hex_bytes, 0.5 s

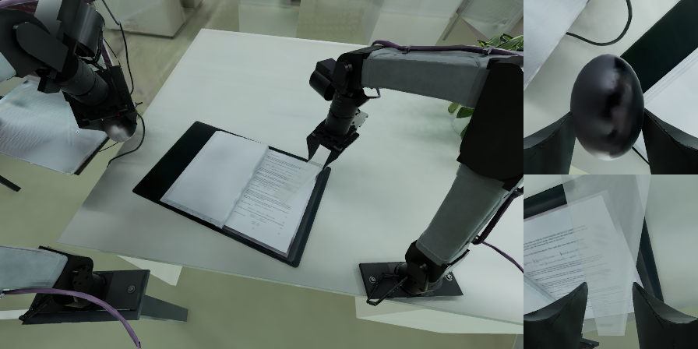R 165 469 376, 1 100 -2, 73 -2 -69, 43. L -315 357 388, -20 82 53, 92 -3 39, 59. Camera 563, 2 82 57, 100 -2 0

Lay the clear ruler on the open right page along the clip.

6577578528098106B0A2562FA8A84D7747FB8E5894
